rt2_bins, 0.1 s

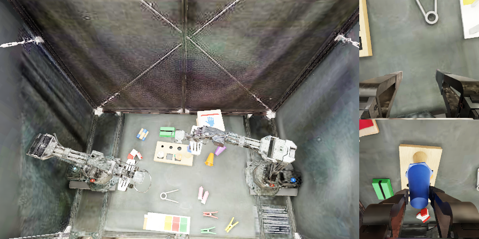R 130 -47 190, 1 25 -97, -100 4 0, 31. L -49 240 150, -6 -33 -94, -98 21 -1, 53. Camera -231 -4 1239, 44 2 -90, 3 -100 -1

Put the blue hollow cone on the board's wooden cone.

0 128 133 125 128 128 137 255 128 128 128 128 128 128 0
